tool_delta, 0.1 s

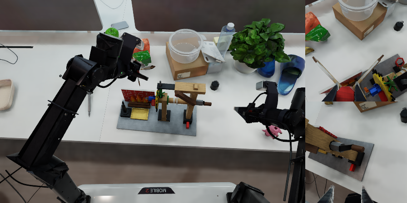R 269 603 293, -53 64 56, 84 50 21, 29. L -79 529 424, 39 70 60, 84 -1 -54, 18. Camera 863, -4 88 48, 100 4 0

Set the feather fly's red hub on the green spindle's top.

R500500500500500500501 L504523501493498507482
